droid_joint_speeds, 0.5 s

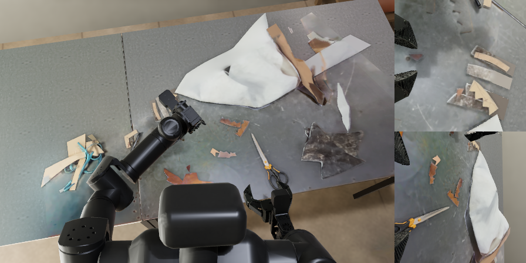R joints 58 -9 -4 -144 -8 25 2, 278 -231 151, 82 10 -56, 12 -99 0, 95. L joints -43 9 -53 -66 110 5 85, 509 65 56, 17 16 -97, 67 -74 -1, 37. Camera 1 2 1297, 38 -1 -93, -1 -100 0

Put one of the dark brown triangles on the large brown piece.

[0.00, 0.00, 0.00, 0.00, 0.00, 0.00, 0.00, 0.00, -0.01, 0.03, -0.11, -0.02, 0.14, -0.16, -0.01, 0.61]
